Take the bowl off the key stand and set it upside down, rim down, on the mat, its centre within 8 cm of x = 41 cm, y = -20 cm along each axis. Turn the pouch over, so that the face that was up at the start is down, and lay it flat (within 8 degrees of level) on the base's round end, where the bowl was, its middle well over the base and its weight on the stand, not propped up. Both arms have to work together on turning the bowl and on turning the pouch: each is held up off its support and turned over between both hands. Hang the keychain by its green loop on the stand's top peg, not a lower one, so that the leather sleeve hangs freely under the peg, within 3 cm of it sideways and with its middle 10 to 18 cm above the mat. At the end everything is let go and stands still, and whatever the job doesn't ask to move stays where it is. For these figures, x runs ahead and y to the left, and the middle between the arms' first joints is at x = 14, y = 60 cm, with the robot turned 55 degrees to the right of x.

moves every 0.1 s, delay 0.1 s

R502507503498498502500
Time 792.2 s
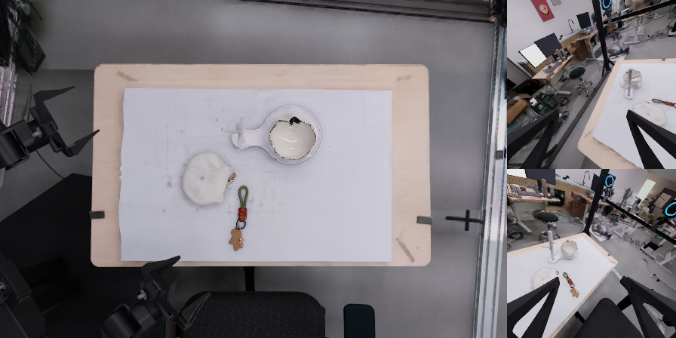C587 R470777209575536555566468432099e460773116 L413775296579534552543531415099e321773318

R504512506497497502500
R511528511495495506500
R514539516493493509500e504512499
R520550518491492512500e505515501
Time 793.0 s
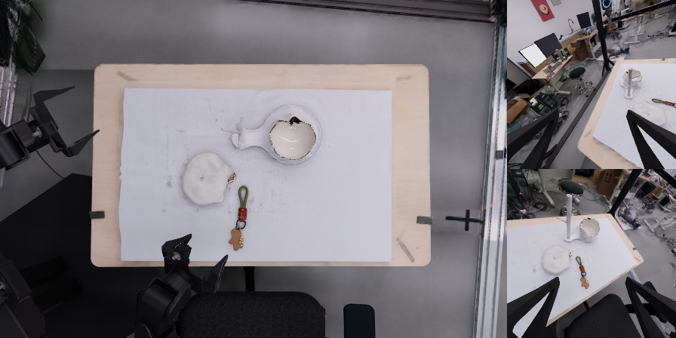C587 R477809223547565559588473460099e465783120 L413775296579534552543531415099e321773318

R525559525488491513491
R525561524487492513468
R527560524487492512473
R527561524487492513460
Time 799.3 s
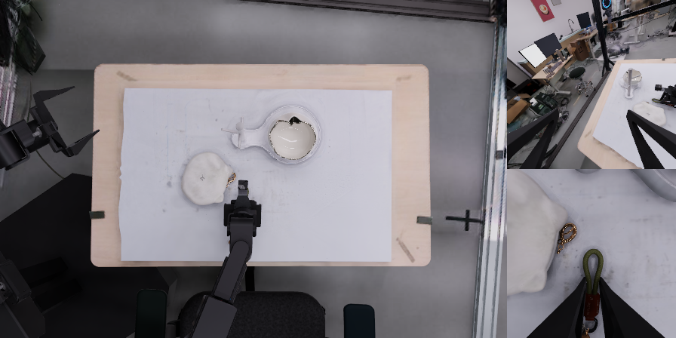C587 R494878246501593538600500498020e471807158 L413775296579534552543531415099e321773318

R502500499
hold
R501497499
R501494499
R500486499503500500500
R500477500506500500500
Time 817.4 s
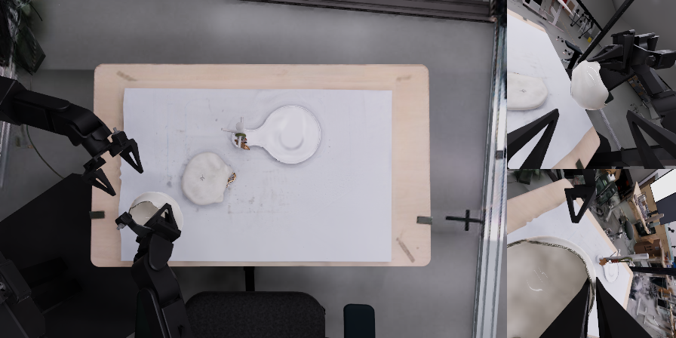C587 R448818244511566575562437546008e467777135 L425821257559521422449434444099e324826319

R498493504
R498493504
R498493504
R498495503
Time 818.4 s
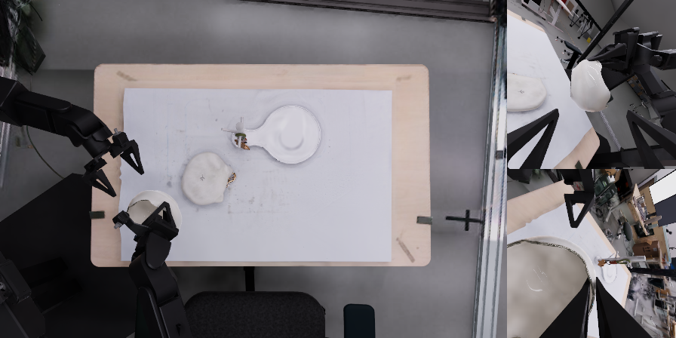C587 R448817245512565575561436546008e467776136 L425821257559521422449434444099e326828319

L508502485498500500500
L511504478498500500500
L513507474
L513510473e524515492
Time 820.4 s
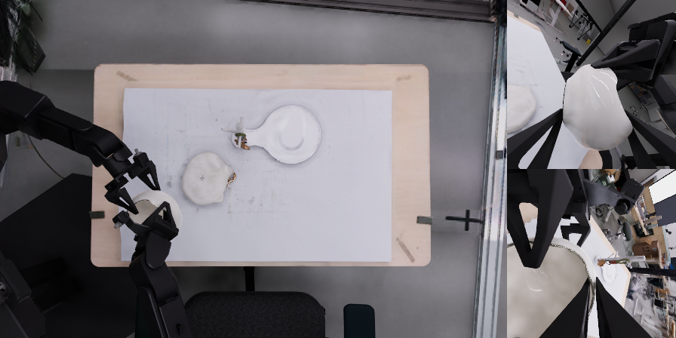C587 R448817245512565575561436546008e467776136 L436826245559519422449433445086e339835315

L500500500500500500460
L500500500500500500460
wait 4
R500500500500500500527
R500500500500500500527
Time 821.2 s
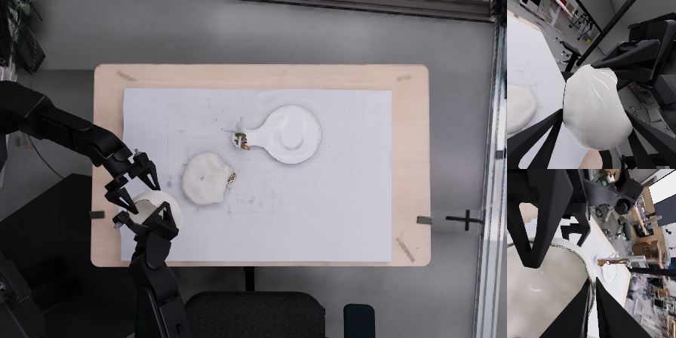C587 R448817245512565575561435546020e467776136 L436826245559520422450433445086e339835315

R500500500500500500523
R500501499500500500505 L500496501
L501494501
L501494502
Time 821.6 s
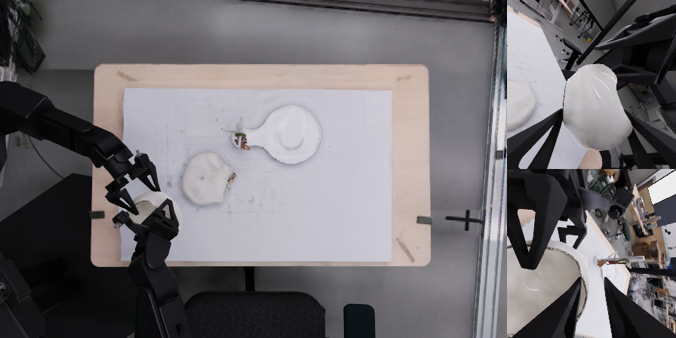C587 R448816245512565575561435546034e467776136 L436828244559520422450432446085e339835315

L501495502
R500499496 L501495501
R499496493 L500496501
R498489487 L500497501
R498483480 L500497501
R499480476500500503500 L500498500
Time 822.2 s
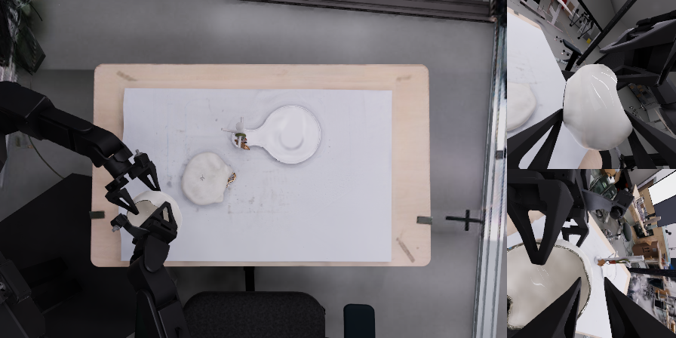C587 R447813242512565575561435546034e466775132 L436827245559519422450433446085e339835315

R499483474499500507500 L499499499500502500490
R504488476498501514508 L497500497501505500490
R507492478497501520508 L496500495502507501490
R515497481496502524522 L497501494502508501490
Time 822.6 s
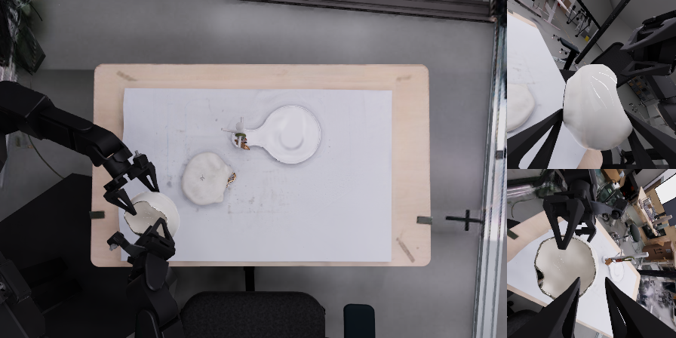C587 R443810232495569572570451552041e463774123 L435826244555521419447435446085e340835315

R520499482496503528518 L495501490502510501490
R521506482496504530528 L495503488502511502490
R521514481496503531519 L495503489502511502490
R518522480496502531528 L495503489502511502490
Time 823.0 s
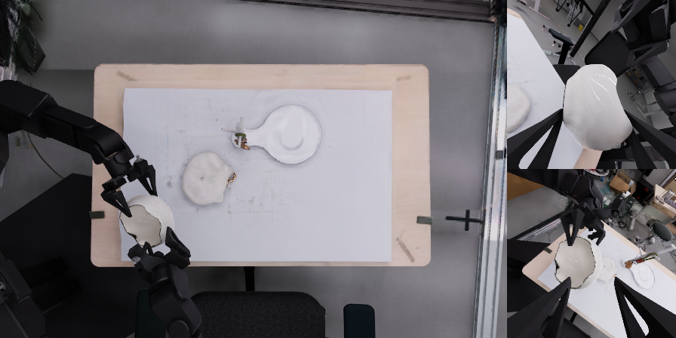C587 R445808225466565568582485555074e462778117 L432826242544525414439438451085e343833315

R516522481497503531518 L495503489502511502490
R511524482498501531518 L495503489502511503490
R508526483499500531509 L495503489502510503490
R505528485500500532505 L495503489502510502490e514503495
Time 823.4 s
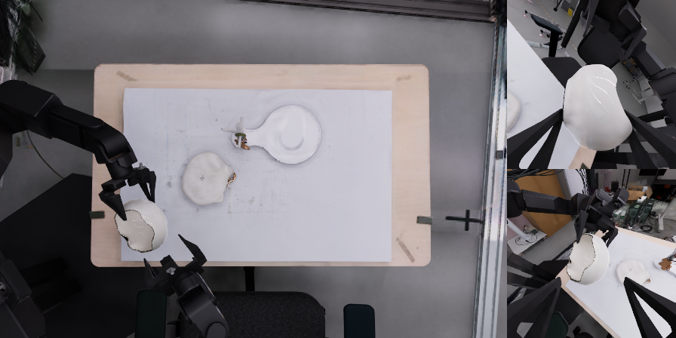C587 R446814218439544566578521558098e463786114 L430826239531530410433439457085e347832314

R502528485500500531500 L495503488502511502490e514505494
R500527487500500528500 L496500488500510501490
R498524489501499525500 L496499491500509501490
R499519492501500519500 L497500495500506502490
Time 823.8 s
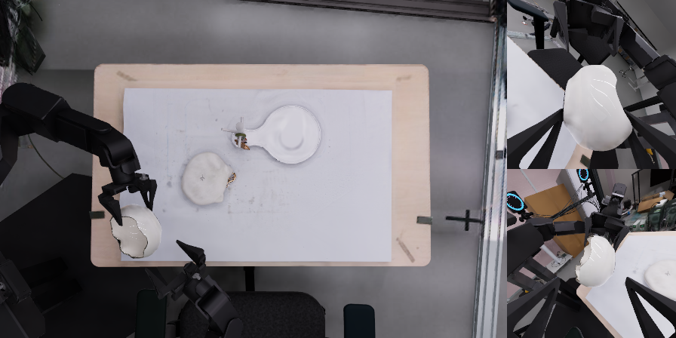C587 R444820213424514564562547563099e465794115 L427826235518534408428440464085e351832313

R500517495499500513500 L499500495500504502490
R502509497499501507500e502501504 L499503495500503502490
R503507500e501497504 L499503495
R502507500 L499503496
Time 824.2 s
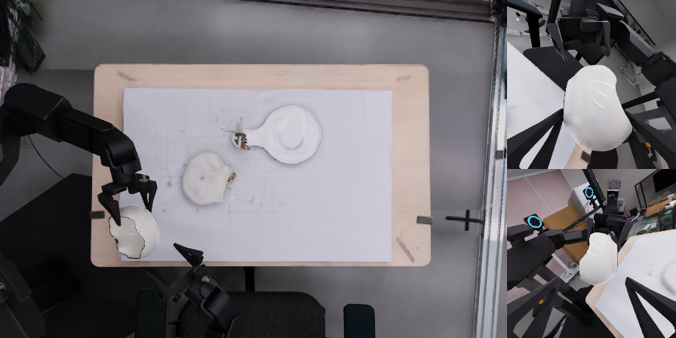C587 R444824211424504565556555562099e465798116 L427826235516535408427441465085e352832312

R502502501 L499503496
R502503500 L499503496
R502503500 L500502497
R501503501 L500501498
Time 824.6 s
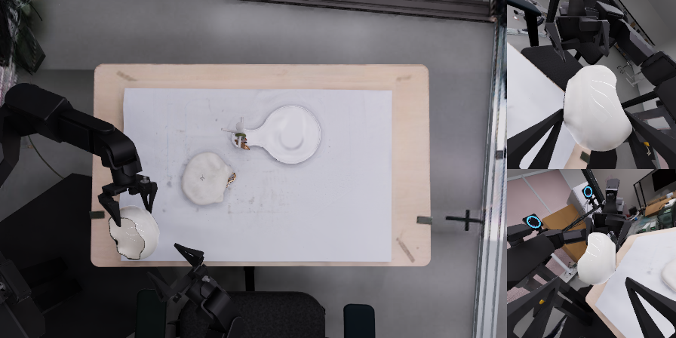C587 R444824211424505565556555562099e465797116 L427826234514534407428440466085e353832312

R501502501
hold
hold
hold
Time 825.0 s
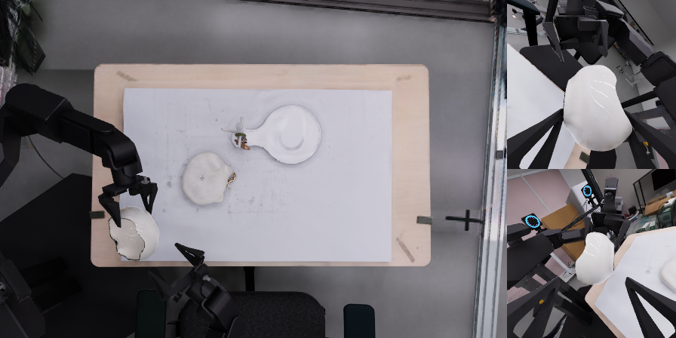C587 R444825212424505565557555561099e465797116 L427826234514534407428439467085e353832312

hold
R497501500500500499500
R493502501
R485502506501499499500
R477502509
R473500514
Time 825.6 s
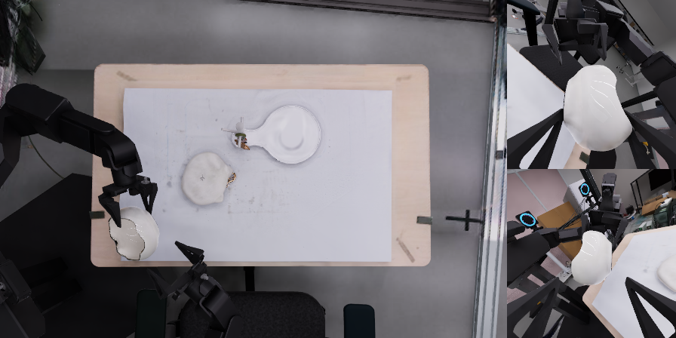C587 R442826214426507567559553560099e466798117 L427826234514534407428439467085e353832312

R473503516
R478503516e505502515
R483503515e505501515
R488505510
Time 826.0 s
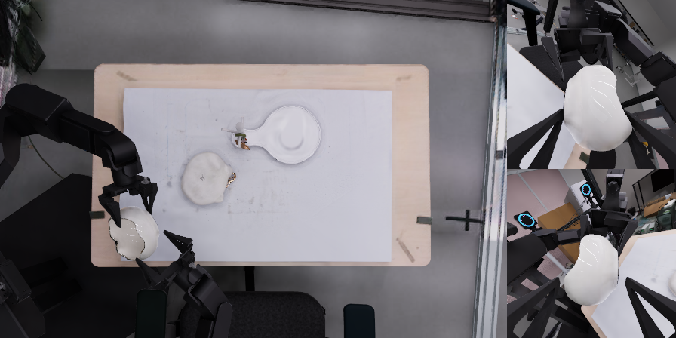C587 R435828222425506566558554562099e467799122 L427826234514534407428439467085e353832312

R491502506
R494501502
R495500500
R495500500
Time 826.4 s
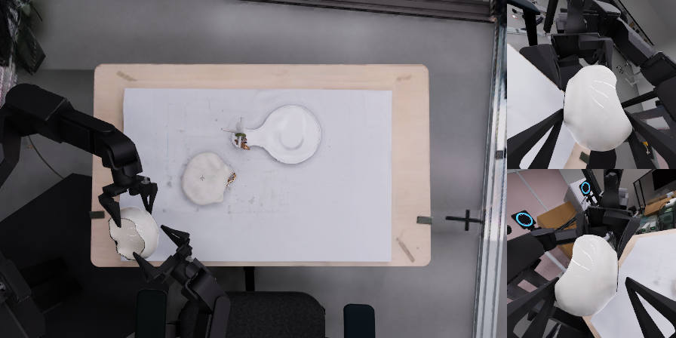C587 R434828223425506565558554562099e468800124 L427826234514534407428439467084e353832312

R495500499
R495500499
R496500499
R498500500
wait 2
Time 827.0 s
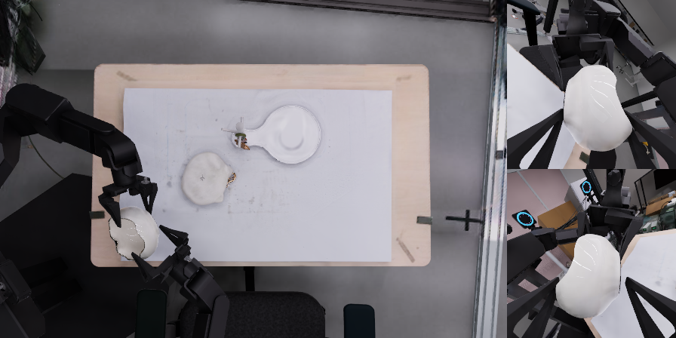C587 R433828223424506565557554562099e468800124 L427826234514534407428439467084e353832312

R499500500500500499460
R499500500500500499460
R500499500500501500460
R500499500500501500460
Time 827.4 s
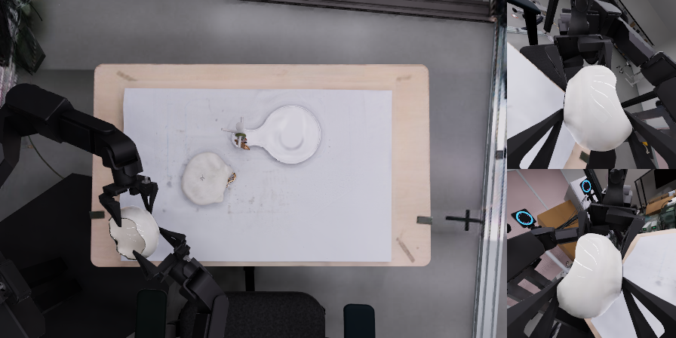C587 R433828223424507565558553562085e468800124 L427827235514534407428439466084e353832312

R500499500500500500460
R500499500501500500460
hold
hold
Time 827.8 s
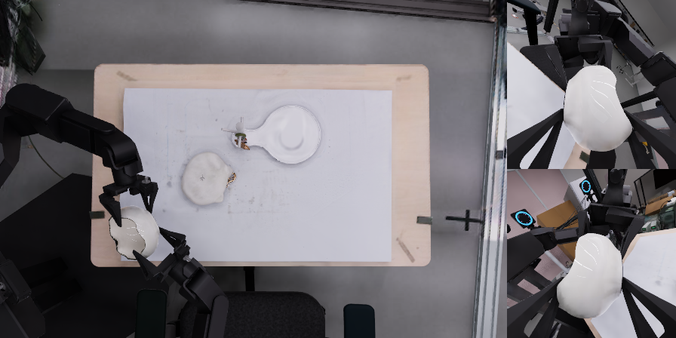C587 R433828223424507565558553562085e468800124 L427827235514534407428439466084e353832312

hold
hold
R500499500502500497490 L499499499501500497490
R499499499503500494490 L499499499503500495490
R499496499507500489490 L498496498507500489490
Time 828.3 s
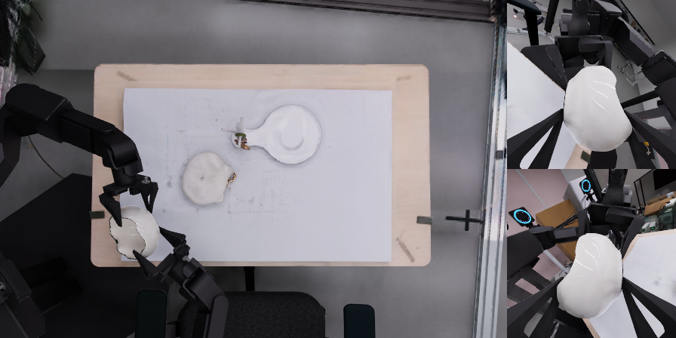C587 R433829223425509565560550562085e468800123 L428827235515535408427441465084e353831312

R498493498510500486490 L497493497510500484490
R498489498512500484490 L495489496511501481490
R498488499514500482490 L494488497513501479490
R497488499514499482490 L493489496514501479490
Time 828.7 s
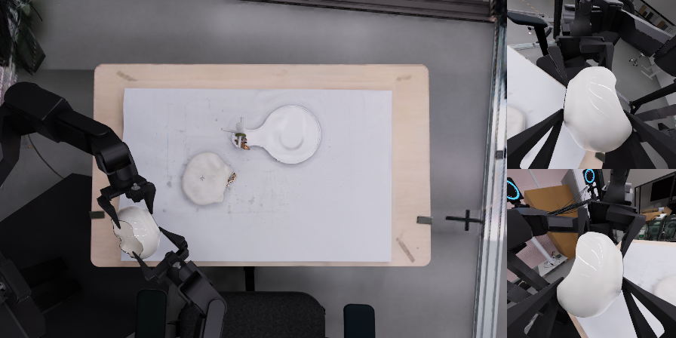C587 R433828222428518568570523568085e466800119 L428825234525545414416466458084e353830313

R497488498514499482490 L492489495514501479490
R496489497515500482490 L492490495514502479490
R496489497515500482490 L492490494514502479490
R496489497515499482490 L492490494515502479490
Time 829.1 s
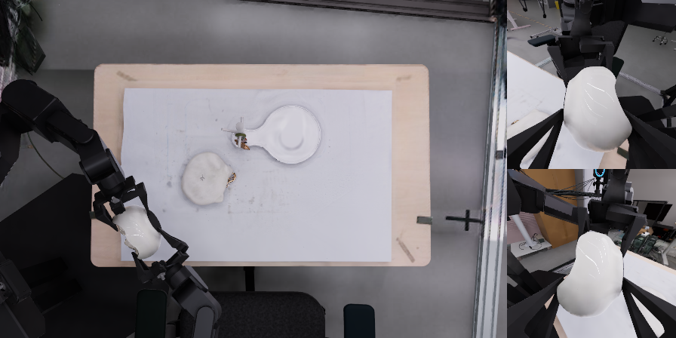C587 R434826222435524572571485569085e465802114 L427822233540553425411504455084e353827314

R495489497516499482490 L491490494515502479490
R495489497516499482490 L490491494515502479490
R494490496516499483490 L490492493515502480490
R494490496516499483490 L489492492516503480490
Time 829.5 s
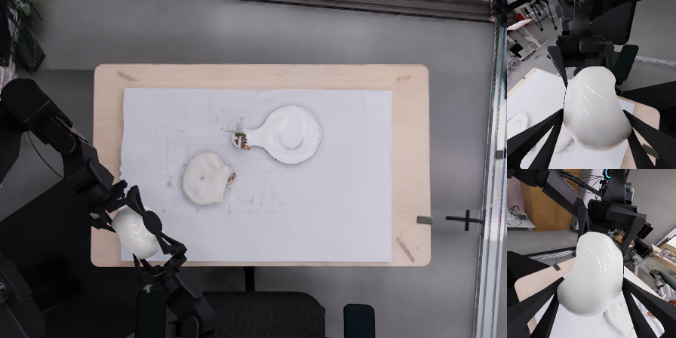C587 R434823222442524578563452561085e462805110 L426820232555555437416537459084e353826314

R494491495516500483490 L489493492516503481490
R493492495516499483490 L490494491516503481490
R494493494516499483490 L490495490517503481490
R494492494516500483490 L490495490517503481490
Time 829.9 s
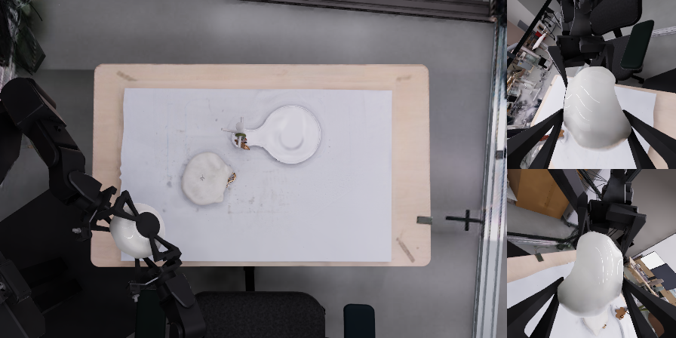C587 R433822222448520583549428549085e460807106 L425818231567553448428562470084e353825314

R494493494516500483490 L490496490517504482490
R494494495516499483490 L490497490517504482490e506493500
R495495495516499483490 L491497490518503483490e507493499
R495497495515500485490 L491499491517503485490
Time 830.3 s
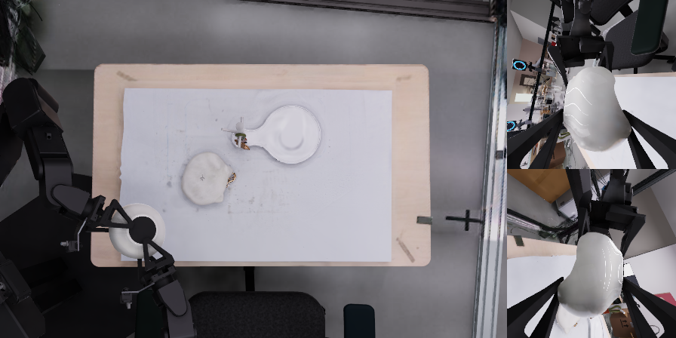C587 R433819221453512587528408528085e458809102 L424815230579546459446584490084e355824314

R495499495513500487490 L492501491515503486490
R496500496509500491490 L493503492511503491490
R497500496505500494490 L494503493508502494490
R498500497502500497490 L496503494505502497490
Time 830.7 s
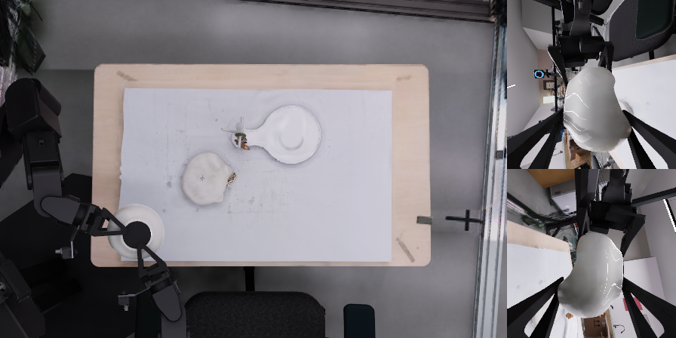C587 R432819220455505589515402513085e456812100 L423815229585540465459591504084e357823314

R499500498 L496504494
R499501498 L496503496
R499501498 L497503496
L497503496
L497503496
L497503496
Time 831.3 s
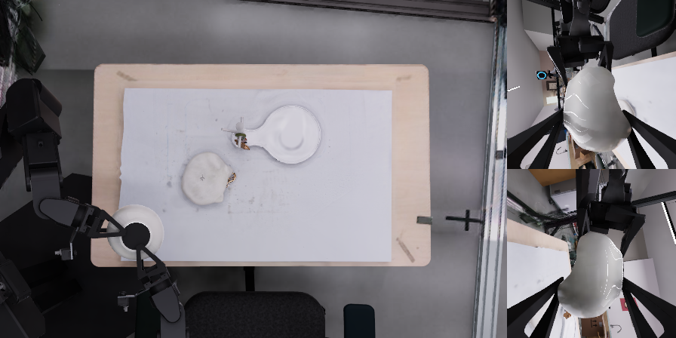C587 R431819220454504589515402513085e456812099 L422815228585540465460591506084e358822313

L497503497
L498502498
L499502498
L499502499
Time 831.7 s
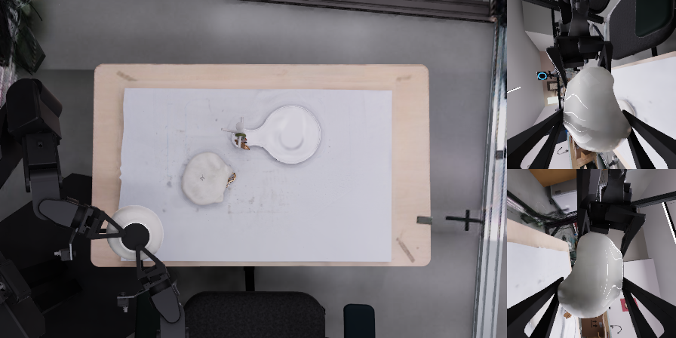C587 R431819219454505589515402513085e456812099 L422815228585539465460592507083e358822313

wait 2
L499501499499500500518
L499501499499500500518
L500500500500500500517
R501498501501500501460 L505497507499497500500
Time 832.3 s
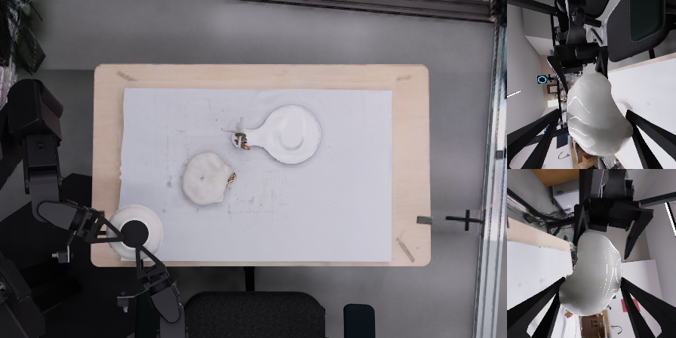C587 R431820219454506589514402514081e456812099 L421816225584540462460591509099e359822313

R501498501501500501460 L505497508499496500500
R501499501501500500460 L504497507499497500500
L503498504
R500500500 L499498506
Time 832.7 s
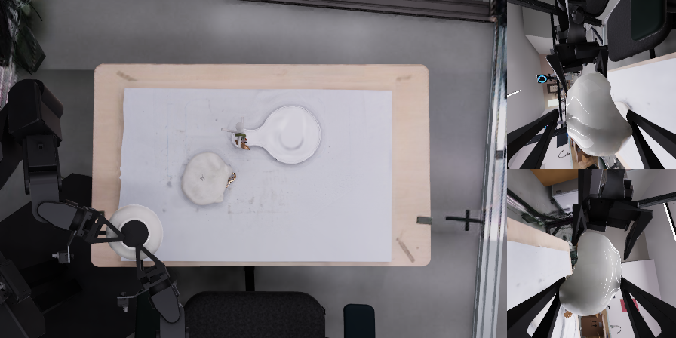C587 R431819219454506589514402513081e456812099 L421816226584540463460591508099e358822313

R499500499 L494499507
R502502498 L486498510
R505504497 L479498509
R516508495499502500490 L477498508
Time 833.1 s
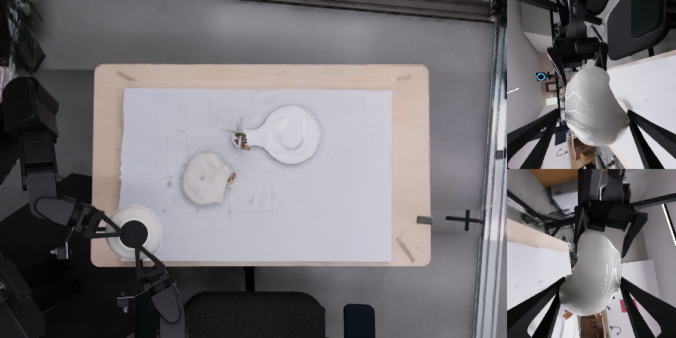C587 R431819219453504588514402513081e456811099 L418815230584540465459591507099e354822315

R525511493498503499490 L480498506
R539514497497508498490 L490501506500502498496
R546515501496511498490 L499505508500503498500
R554516508494515496490 L509514516501503499492
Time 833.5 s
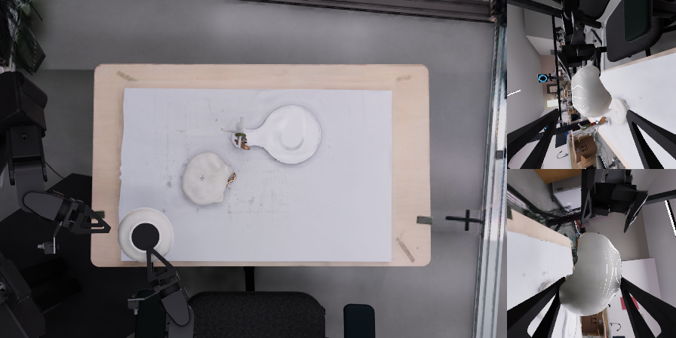C587 R441823218459508591513402514081e455811098 L413815231583539460461592509096e346823317

R559517512493518495490 L516518521500504499495
R561513516494519494490 L521522528499503501493e476531495
R559509519494518493490 L522524529499503501500
R557510519494518493490 L524523530499504500493
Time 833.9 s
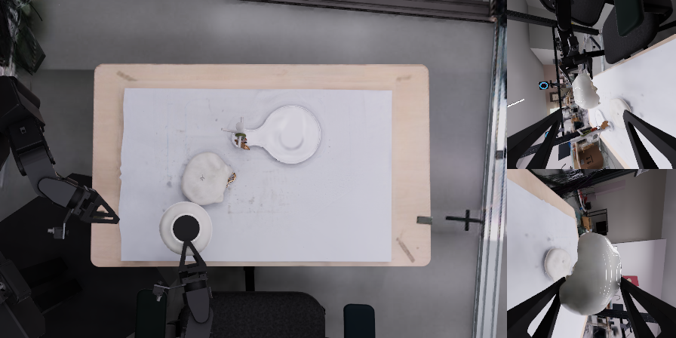C587 R467832223488522597511403524080e457811102 L420824239579537451465593515085e338833316

R559509519494519493490 L523524529499505500495
R559509518494519494490 L522525530499504501493
R559508519494518493490 L521526529499504501500
R559508519494518493490 L522527529500505501493
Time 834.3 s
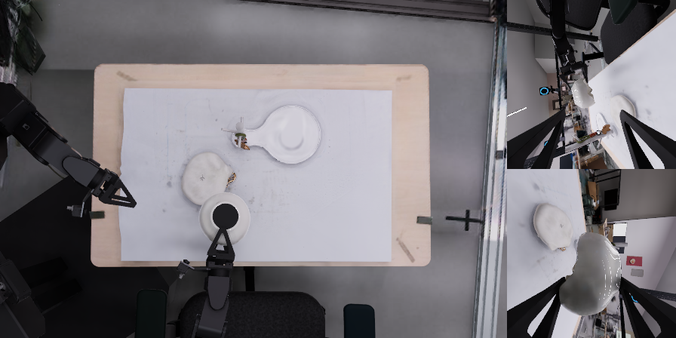C587 R486838229512531594510405530080e461813110 L428830248576534444470594517077e334838314

R560508519494519494490 L521533527500506503496e494492504
R560508519494519493490 L522534528500505503493
R560507519494519493490e514495539 L522533531502504502495
R560507518493519494490e513493542 L523528531502505500493
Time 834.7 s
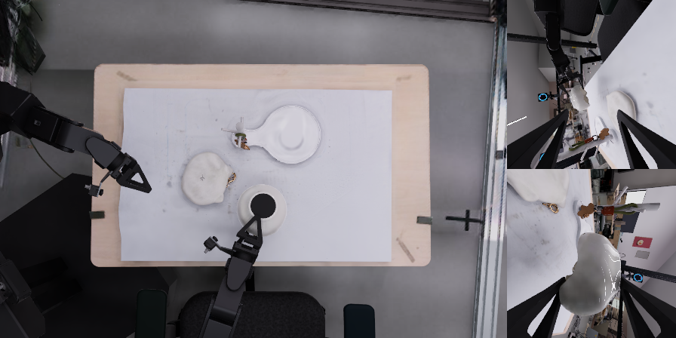C587 R511845236542539582511408538080e467814125 L436842258568534435473594520067e333836315

R561506517493519493490 L523527529501505501500
R562505517494520492490 L525528529501505501493
R561507517494520494490 L526527527501506500495
R559508516493519494490 L527527525501506500493
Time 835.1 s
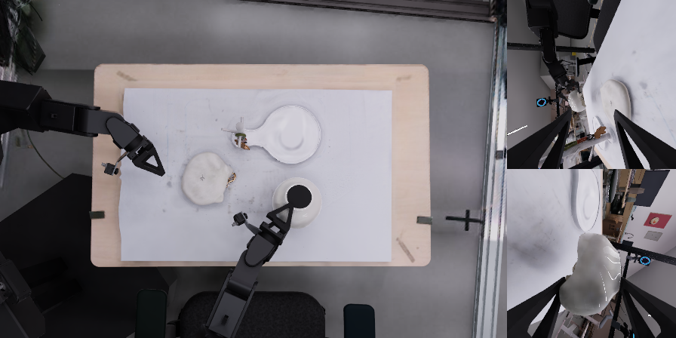C587 R530850242562542567514411543080e470814141 L443850267562533429476594523059e337836315

R558507514493519494490 L526528527501505501500e527494497
R549507510495515495490 L525527526501505501495e528494496
R541508507496512495490 L524526526502505501500
R529510501497508497490 L520521520502503501500
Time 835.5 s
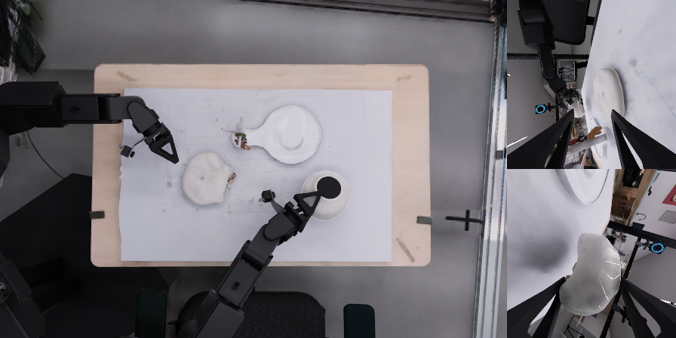C587 R546856248575542551517413547080e470814160 L450859277555533423480595526052e345835313

R520511500498505498490 L516517514501502501500
R513508500499502498490 L509509508
R509511502 L506505504
R506510502 L502502499
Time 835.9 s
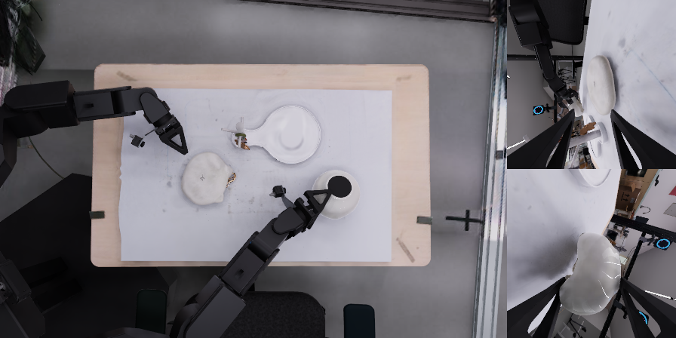C587 R552859249577541549517413546080e468815168 L454863281554533422480595525052e351836312

R503510501 L502501498
R502508499 L502501498
R501506498 L502501498
R500505498 L502499497
